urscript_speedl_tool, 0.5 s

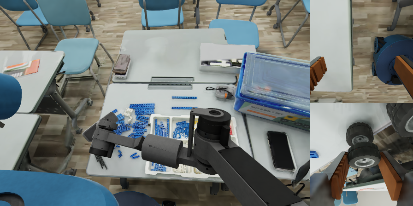R -314 706 337, -48 80 36, -69 -9 -72, 29. L -628 525 273, 2 100 -2, 100 -2 -1, 68. Camera 749, -6 84 55, 100 7 0

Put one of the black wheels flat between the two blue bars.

speedl(in_tool([0.040, -0.187, -0.114, 0.00, 0.00, 0.00]), a=5) # right
rq_move(163) # right
speedl(in_tool([0.000, 0.000, 0.000, 0.00, 0.00, 0.00]), a=5) # left
rq_move(0) # left
